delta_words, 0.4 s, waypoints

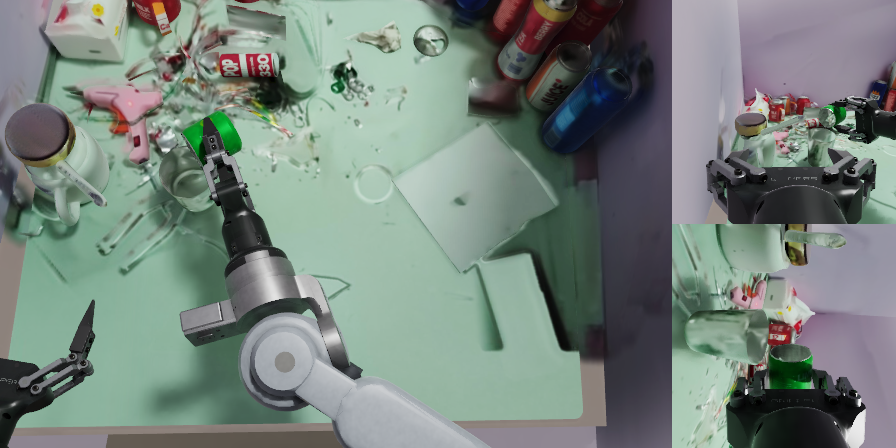R -101 715 303, -33 25 91, -15 -97 21, 54. L -259 670 110, 16 29 94, 99 -2 -16, 102. Camera 843, 6 96 27, 100 -6 0

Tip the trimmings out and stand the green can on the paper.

R left 8 up 1 near 2 tipaway 7 ccw 3 tipright 11 close 13 L right 0
